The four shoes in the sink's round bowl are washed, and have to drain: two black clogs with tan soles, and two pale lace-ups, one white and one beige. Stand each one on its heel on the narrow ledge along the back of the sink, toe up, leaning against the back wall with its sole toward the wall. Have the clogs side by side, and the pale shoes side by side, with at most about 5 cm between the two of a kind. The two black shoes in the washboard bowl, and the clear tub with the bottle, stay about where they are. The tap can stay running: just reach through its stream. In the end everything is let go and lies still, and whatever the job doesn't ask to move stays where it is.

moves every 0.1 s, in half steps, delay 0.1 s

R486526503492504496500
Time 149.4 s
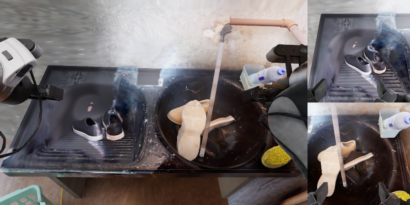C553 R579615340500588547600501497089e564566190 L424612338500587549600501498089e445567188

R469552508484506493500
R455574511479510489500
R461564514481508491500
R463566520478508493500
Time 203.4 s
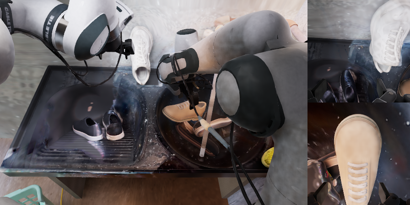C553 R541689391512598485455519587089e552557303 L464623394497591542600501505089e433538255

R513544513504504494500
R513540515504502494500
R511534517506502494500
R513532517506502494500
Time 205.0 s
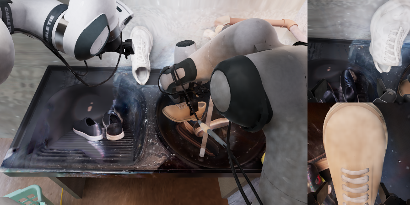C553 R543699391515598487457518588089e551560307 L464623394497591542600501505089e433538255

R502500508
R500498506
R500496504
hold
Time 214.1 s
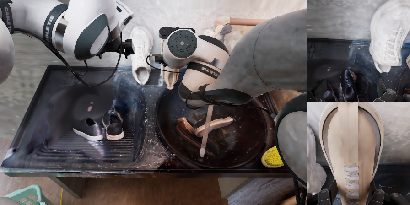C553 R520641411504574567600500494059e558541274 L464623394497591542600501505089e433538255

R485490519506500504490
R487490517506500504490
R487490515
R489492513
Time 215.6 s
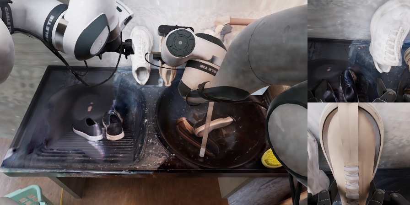C553 R518640415502573569600502494059e556542278 L464623394497591542600501505089e433538255

R500524532496494500490
R503522522
R503520512
R504518506
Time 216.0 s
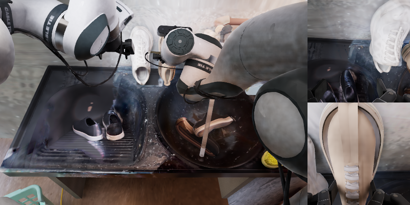C553 R518644419501573568600503495059e555544282 L464623394497591542600501505089e433538255

R504518504
R504516504
R504516504
R504514504
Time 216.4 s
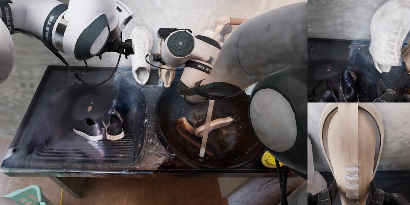C553 R518646419501574567600502497059e555545284 L464623394497591542600501505089e433538255

R502510504
R502508502
R502508504
R502508504
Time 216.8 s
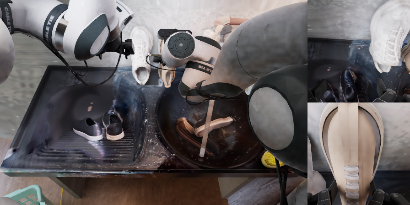C553 R518647419501574568600502497059e555545284 L464623394497591542600501505089e433538255

R502508504
R502508504
R502508502
R500508502
R500508500
R500508500
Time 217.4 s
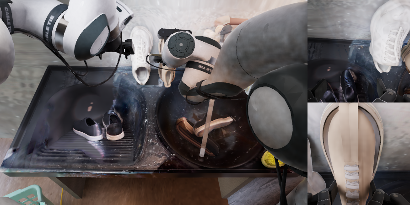C553 R518647419501573568600502497059e555545285 L464623394497591542600501505089e433538255

R500508498
R500508498498500500531
R500508498498500500531
R500508498498500500531
R500504498500500500522
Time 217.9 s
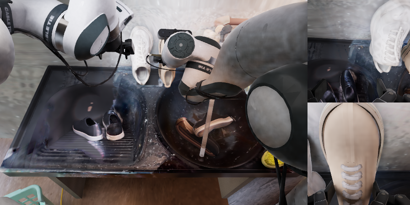C553 R518648420501574568600502497077e555545285 L464623394497591542600501505089e433538255

R500500496500500500513
R502500494
R502500494
R502500494
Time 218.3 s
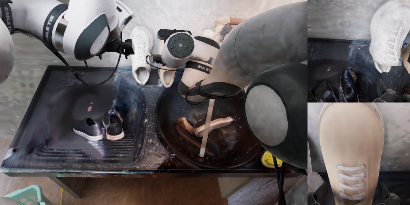C553 R518648420500574568600502497090e555545286 L464623394497591542600501505089e433538255

R502500494
R502500494
R502498494
R502498494
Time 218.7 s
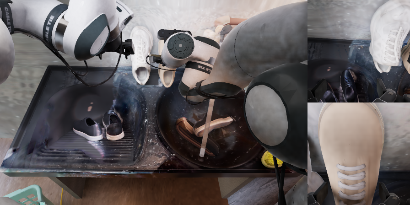C553 R518648420501574568600502497090e555545285 L464623394497591542600501505089e433538255

R502498494
R502474472
R501448448
R509440422496506502500
R516444403492510505500
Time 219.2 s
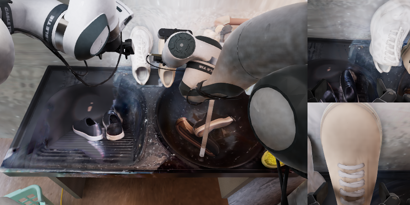C553 R518643417499573568600504496090e556544281 L464623394497591542600501505089e433538255

R517464415490508501500
R531504420484512503500
R543538426480518507500
R546556435477520509500
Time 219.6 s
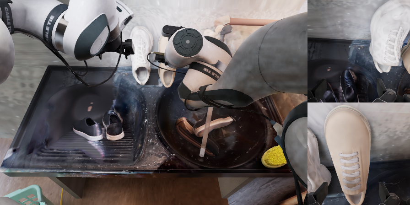C553 R521640406500576565599509489090e559540272 L464623394497591542600501505089e433538255

R552566439477522511500
R560566444477524511500
R561564446477524511500
R563562446477524511500
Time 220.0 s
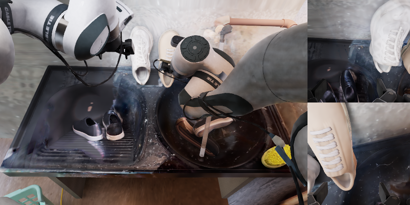C553 R528650399502582557596515475090e560540270 L464623394497591542600501505089e433538255

R565562446477524509500
R565562446477524509500
R567562446477524509500
R569562446477524509500
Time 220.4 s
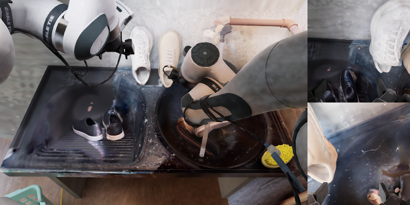C553 R536660392503588548590518461090e561540270 L464623394497591542600501505089e433538255

R571562446477526511500
R552544461484516507500
R552544461484518507500
R552548461482520507500
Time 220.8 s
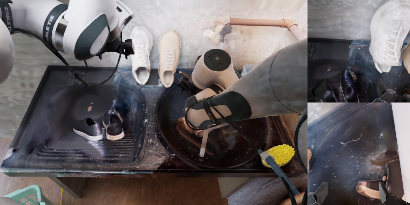C553 R545667386504591540583519448090e562540270 L464623394497591542600501505089e433538255

R561554456479522509500
R567560452479524509500
R569560452479526509500
R565556454481524509500
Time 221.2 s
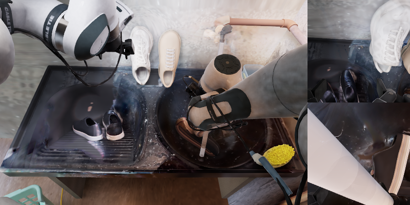C553 R554675379504594533574519436090e562540271 L464623394497591542600501505089e433538255

R546542467484516507500
R538538472486514507500
R529536478488512505500
R527536478490510505500
